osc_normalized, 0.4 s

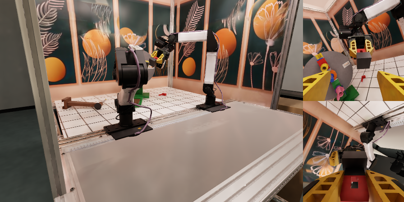R 207 -1 303, -27 86 -43, -79 -46 -40, 29. L 172 118 308, 36 -90 25, -79 -43 -44, 69. Camera -667 608 328, 80 -54 -26, -55 -83 0

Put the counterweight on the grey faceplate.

[0.001, 0.003, -0.008, -0.006, 0.001, -0.003, 0.60, -0.029, -0.088, 0.022, -0.034, -0.062, -0.040, -0.50]
